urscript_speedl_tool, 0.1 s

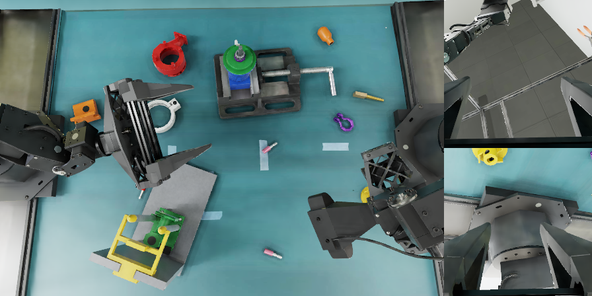R 270 505 47, 36 90 23, -36 -9 93, 41. L -45 386 131, 95 -25 20, -28 -33 90, 77. Camera 673, -2 97 23, 100 2 0

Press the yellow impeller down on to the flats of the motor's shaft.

speedl(in_tool([0.038, -0.058, 0.100, -0.19, -0.06, -0.69]), a=5) # right
rq_move(117) # right
speedl(in_tool([0.000, 0.000, 0.000, 0.00, 0.00, 0.00]), a=5) # left
rq_move(0) # left
